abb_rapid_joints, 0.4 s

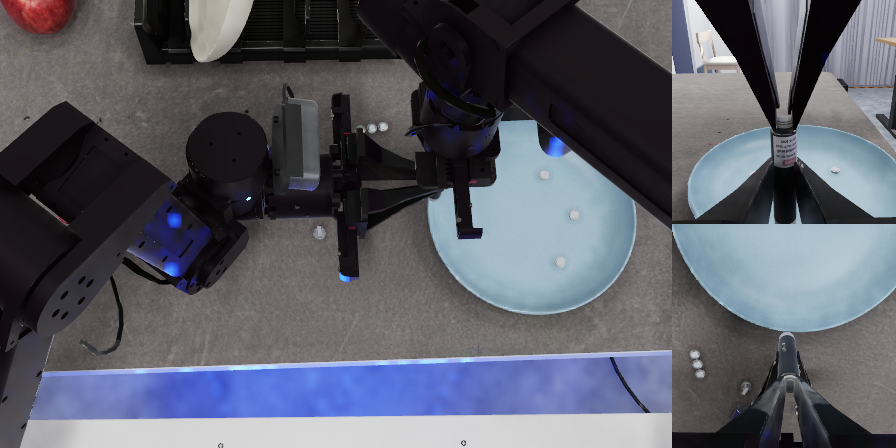R joints 38 107 93 -76 1 127, 277 -84 129, -1 -1 -100, -100 -3 1, 7. L joints -38 127 46 80 50 2, 277 -79 89, 3 -100 -1, -100 -3 0, 12. Camera 2 23 845, 30 -2 -95, -1 -100 2
T_ROB_R: MoveAbsJ [38.4,106.8,93.4,-76.0,0.8,127.1], vmax, fine, tool0;
T_ROB_R: g_MoveTo 7.4;
T_ROB_L: MoveAbsJ [-37.5,127.3,45.9,80.3,50.3,1.6], vmax, fine, tool0;
T_ROB_L: g_MoveTo 11.7;

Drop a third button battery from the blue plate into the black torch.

T_ROB_R: MoveAbsJ [38.4,107.0,93.5,-76.0,0.8,127.1], vmax, fine, tool0;
T_ROB_R: g_MoveTo 17.6;
T_ROB_L: g_MoveTo 0.0;
